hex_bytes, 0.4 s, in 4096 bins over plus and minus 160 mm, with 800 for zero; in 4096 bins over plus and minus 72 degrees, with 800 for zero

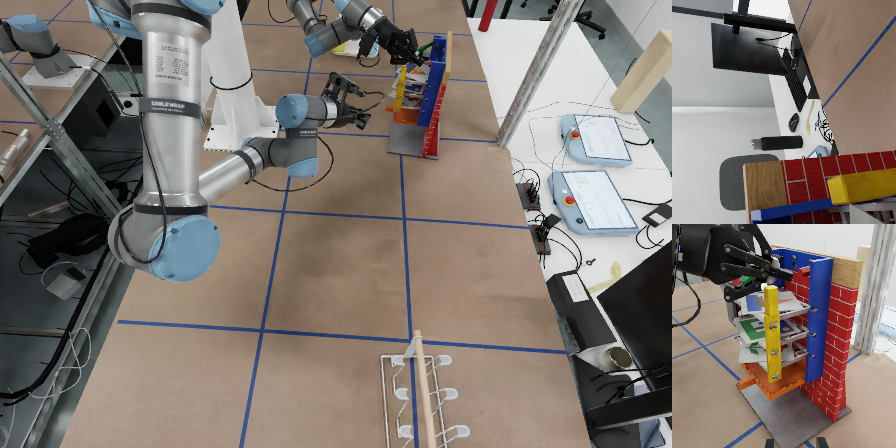R 88 696 885, 61 50 61, 70 0 -71, 32. L 268 641 1072, 76 34 -55, -27 94 20, 2. Camera 972, 1 82 58, 100 -1 0

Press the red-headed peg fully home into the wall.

800800800800800800A2B8008027F8800800800F9A
